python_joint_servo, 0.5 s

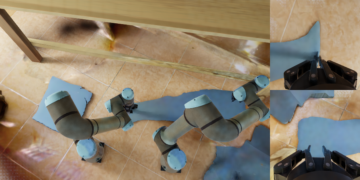R joints 35 -69 93 -114 -90 -56, 455 -698 141, -1 0 -100, -2 100 0, 48. L joints 38 -85 137 -142 -90 -51, 339 63 22, 0 1 -100, 0 100 1, 12. Camera -116 -36 1471, 39 5 -92, 12 -99 0
right.servo_j([0.609, -1.209, 1.628, -1.998, -1.579, -0.975])
right.gripper.move(0.048)
left.servo_j([0.670, -1.489, 2.388, -2.479, -1.572, -0.893])
left.gripper.move(0.012)

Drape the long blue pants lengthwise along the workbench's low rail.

left.servo_j([0.763, -1.585, 2.483, -2.477, -1.572, -0.800])
left.gripper.move(0.000)
